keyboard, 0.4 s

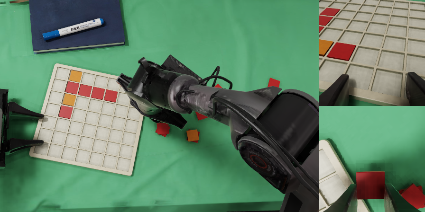R 81 830 272, 12 98 14, 80 -1 -60, 24. L -162 849 220, 94 35 7, 8 -2 -100, 50. Camera 865, 11 94 31, 99 -11 0

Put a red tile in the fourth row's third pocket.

R> a96 r2 s22 k5 q17 j8 x7
